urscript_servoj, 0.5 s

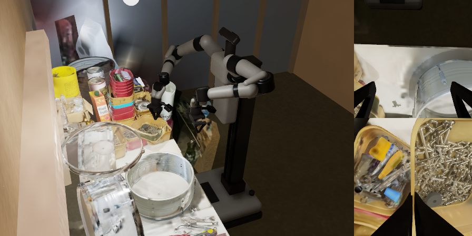R joints -46 47 -60 -122 -32 22 -76, 414 -49 168, 10 12 -99, 77 62 15, 2. L joints -51 94 -53 -138 -32 -50 -61, 272 207 248, 1 -5 -100, -2 100 -5, 89. Camera 845 1495 1262, -28 -77 -56, -94 34 0
servoj([-0.8011, 0.8206, -1.0543, -2.1307, -0.5592, 0.3765, -1.3257]) # right
rq_move(250) # right
servoj([-0.8976, 1.6362, -0.9231, -2.4130, -0.5595, -0.8772, -1.0568]) # left
rq_move(2) # left

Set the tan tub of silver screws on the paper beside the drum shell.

servoj([-0.8272, 0.7803, -1.0581, -2.0913, -0.5816, 0.1169, -1.3285]) # right
rq_move(255) # right
